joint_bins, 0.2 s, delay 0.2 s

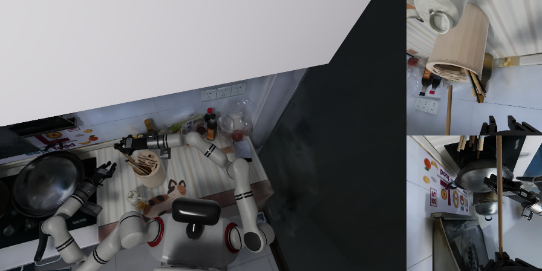R joints 113 96 -123 -39 -29 -43 303, 294 353 458, -13 98 -14, -99 -12 2, 5. L joints 39 -80 33 105 56 75 37, 274 429 294, 90 -28 -34, 23 96 -18, 25. Camera -86 -19 1251, 51 2 -86, 8 -100 2

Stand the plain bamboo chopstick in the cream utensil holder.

117 129 126 113 126 136 125 2 128 128 128 128 128 128 128 107
